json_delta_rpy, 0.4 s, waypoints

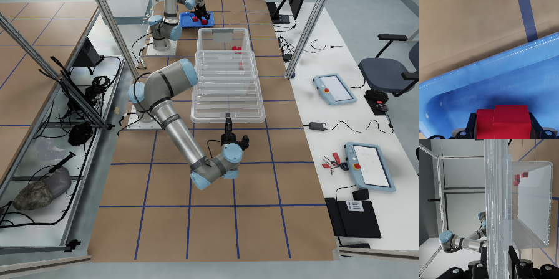R 511 -561 231, 2 100 0, 0 0 -100, 23. L 368 716 25, 16 21 -97, -94 32 -9, 55. Camera 424 -1124 1007, -1 48 -87, 100 0 -1

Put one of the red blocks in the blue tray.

{"right": {"position": {"x": 0.2, "y": -0.8, "z": 0.1}, "rotation": {"roll": 0.4, "pitch": 0.1, "yaw": 0.1}, "grip": 0.01}, "left": {"position": {"x": 0.4, "y": -0.4, "z": 7.8}, "rotation": {"roll": 0.2, "pitch": 0.0, "yaw": 0.0}, "grip": 0.81}}
